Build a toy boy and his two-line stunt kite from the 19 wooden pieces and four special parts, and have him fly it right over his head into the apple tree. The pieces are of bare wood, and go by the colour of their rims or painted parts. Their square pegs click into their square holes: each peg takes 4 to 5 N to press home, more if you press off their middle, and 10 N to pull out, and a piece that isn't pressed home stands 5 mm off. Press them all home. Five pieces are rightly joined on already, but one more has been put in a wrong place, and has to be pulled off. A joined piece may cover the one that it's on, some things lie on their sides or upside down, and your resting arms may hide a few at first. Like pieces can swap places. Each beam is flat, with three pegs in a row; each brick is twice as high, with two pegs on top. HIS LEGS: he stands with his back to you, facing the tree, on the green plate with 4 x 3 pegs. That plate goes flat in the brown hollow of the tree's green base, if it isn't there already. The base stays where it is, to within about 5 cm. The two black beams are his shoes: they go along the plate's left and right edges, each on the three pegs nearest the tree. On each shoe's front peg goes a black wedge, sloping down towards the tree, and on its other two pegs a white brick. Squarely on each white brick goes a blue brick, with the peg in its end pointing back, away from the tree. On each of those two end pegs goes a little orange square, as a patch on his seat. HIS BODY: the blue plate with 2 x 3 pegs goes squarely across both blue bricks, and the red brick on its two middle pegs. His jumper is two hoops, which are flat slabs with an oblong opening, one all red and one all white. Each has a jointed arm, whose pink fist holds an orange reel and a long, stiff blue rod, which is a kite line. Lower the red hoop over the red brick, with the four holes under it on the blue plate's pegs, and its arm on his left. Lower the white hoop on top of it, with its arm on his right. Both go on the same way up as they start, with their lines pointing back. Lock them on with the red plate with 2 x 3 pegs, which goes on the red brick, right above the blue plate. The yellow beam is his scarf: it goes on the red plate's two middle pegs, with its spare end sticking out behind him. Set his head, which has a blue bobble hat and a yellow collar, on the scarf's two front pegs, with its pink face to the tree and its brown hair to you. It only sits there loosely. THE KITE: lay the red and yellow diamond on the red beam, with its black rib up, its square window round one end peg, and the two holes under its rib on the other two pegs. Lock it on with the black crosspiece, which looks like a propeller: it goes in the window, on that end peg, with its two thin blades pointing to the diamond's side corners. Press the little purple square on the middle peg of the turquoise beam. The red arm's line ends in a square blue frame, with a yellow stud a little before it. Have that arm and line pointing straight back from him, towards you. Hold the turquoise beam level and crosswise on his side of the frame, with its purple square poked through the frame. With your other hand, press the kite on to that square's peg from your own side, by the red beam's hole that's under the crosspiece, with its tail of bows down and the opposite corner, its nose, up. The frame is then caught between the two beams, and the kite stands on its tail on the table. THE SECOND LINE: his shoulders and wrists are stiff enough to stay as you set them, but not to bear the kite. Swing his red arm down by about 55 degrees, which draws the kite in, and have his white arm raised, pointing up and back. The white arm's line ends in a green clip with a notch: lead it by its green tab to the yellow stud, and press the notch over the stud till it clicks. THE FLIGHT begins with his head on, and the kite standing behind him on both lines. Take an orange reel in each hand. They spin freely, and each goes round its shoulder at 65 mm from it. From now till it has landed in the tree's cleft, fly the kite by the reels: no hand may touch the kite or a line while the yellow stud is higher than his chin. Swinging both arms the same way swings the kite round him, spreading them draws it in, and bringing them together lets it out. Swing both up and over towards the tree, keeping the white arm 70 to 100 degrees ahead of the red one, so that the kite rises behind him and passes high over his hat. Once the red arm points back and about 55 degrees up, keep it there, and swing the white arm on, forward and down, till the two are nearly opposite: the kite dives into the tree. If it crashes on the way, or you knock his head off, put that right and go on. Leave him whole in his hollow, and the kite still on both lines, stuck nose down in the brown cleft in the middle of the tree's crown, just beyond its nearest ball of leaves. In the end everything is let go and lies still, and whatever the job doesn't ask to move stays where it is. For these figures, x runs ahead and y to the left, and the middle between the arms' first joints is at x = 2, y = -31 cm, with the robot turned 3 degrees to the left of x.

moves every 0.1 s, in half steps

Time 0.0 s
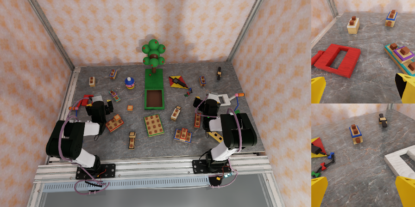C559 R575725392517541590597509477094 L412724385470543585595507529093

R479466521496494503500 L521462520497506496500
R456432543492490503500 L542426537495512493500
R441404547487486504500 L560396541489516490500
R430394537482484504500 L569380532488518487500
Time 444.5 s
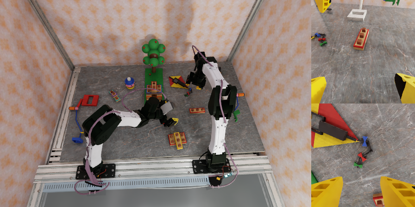C559 R555719413489598515595515473051 L526722367585544529532501405092

R469490531512440504500
R469490531512440504500
R467490530512440504500
R467492530514438503500
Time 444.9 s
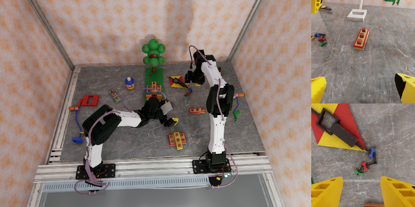C559 R554719418486598517599514498051 L526722367585544529532501405092

R465492530514438503500
R465492530514438503500
R463492533516438504500
R463494529517438502500
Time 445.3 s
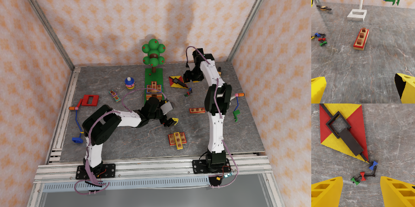C559 R552721423484597519596511524051 L526722367585544529532501405092

R462494526515438501500
R462494528517440502500
R461492530517440502500
R465492516512454504500
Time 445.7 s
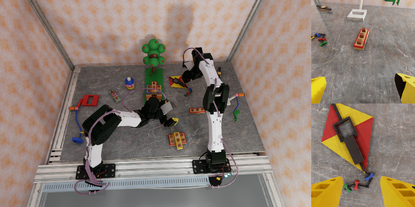C559 R551722427482596521589507545051 L526722367585544529532501405092

R464494513512456504500
R464496509509458504500
R465496512511458505500
R464498513511458505500
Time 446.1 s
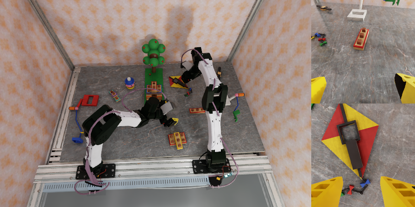C559 R549723430480596521579503561051 L526722367585544529532501405092

R463498511512458504500
R463496515512458504500
R465494512511464505500
R468490506507474508500
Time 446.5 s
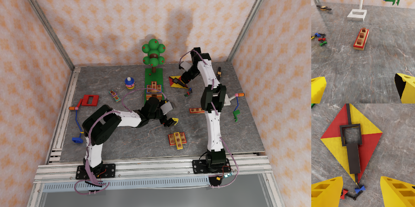C559 R548725432479595522570499571051 L526722367585544529532501405092

R470488498504482509500
R471488499503486508500
R471488499503488508500
R473488500503490508500
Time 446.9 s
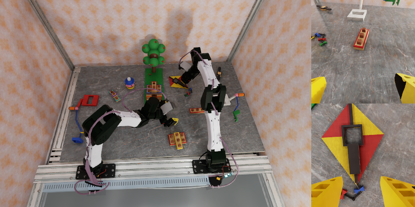C559 R548725432478595522568499573051 L526722367585544529532501405092

R473488500503490508500
R471488499503490508500
R471488499503490508500
R473488500503490508500
R473488500502490510500
R473488500502492510500
R473488500502492510500
R474490498503492508500
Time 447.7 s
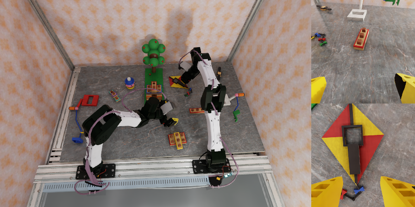C559 R548725432478595522568499574051 L526722367585544529532501405092

R474490498503492508500
R472490497502492510500
R474488498502492510500
R474486498503492508500
R474486498503492508500
R474486498503492508500
R474486498503492508500
R474486498503492508500
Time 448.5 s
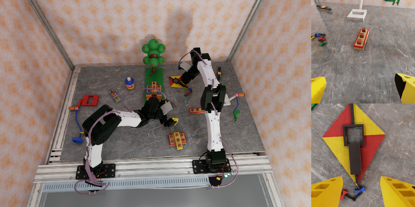C559 R548725432477595521567500574051 L526722367585544529532501405092

R476486499503492508500
R482488500504494506500
R490488502503496504500
R496488503
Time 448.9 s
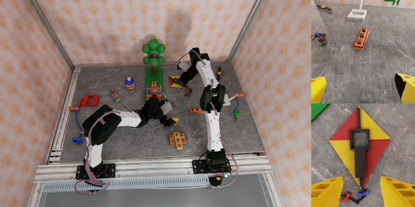C559 R545725431475595520565501576051 L526722367585544529532501405092

R496488503
R498488504
R498488504
R498488504
R498488504
R498488504
R496502504
R493516505
R490532506
R488534510
R489510517510498503500
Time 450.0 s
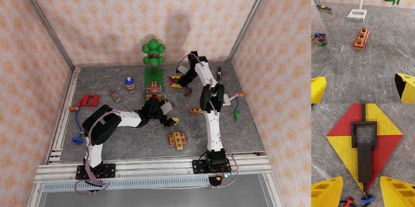C559 R545732429475596516565504576051 L526722367585544529532501405092

R491504522513498502500
R492502521513498502500
R491508518510498503500
R492500516508498502500
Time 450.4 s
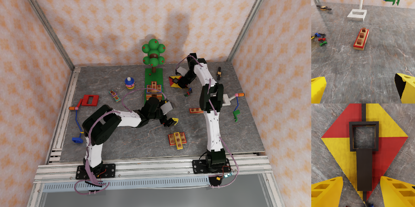C559 R544735430475595517564503577051 L526722367585544529532501405092

R494496517510498503500
R494502517508498502500
R493508514508498502500
R494512513506498501500
